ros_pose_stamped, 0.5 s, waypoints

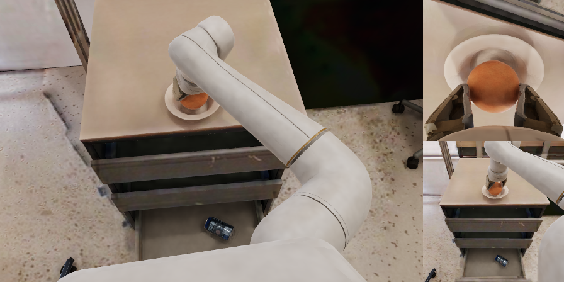R 733 -45 60, 35 8 -93, -24 97 0, 69. Camera 135 -2 760, 53 -8 -84, -15 -99 0
pose: {position: {x: 0.7327, y: -0.0446, z: 0.0604}, orientation: {x: -0.121, y: 0.976, z: 0.020, w: 0.181}}
gripper: {position: 0.0689}

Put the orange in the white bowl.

pose: {position: {x: 0.7327, y: -0.0453, z: 0.0513}, orientation: {x: -0.121, y: 0.976, z: 0.020, w: 0.182}}
gripper: {position: 0.0284}
